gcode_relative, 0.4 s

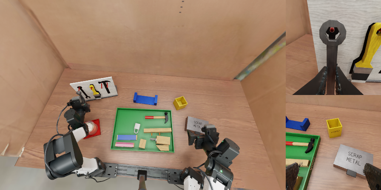R 235 -286 205, 81 13 -57, 16 -99 1, 96. L 393 440 152, 94 28 -19, 29 -96 1, 15. Camera 62 10 881, 48 3 -87, 8 -100 1

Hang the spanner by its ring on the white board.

T1 G91 G1 X0.0 Y0.0 Z0.0 A0.0 B0.0 C0.0 S97.2
T2 G91 G1 X9.6 Y4.9 Z0.6 A0.4 B-0.7 C0.0 S0.0
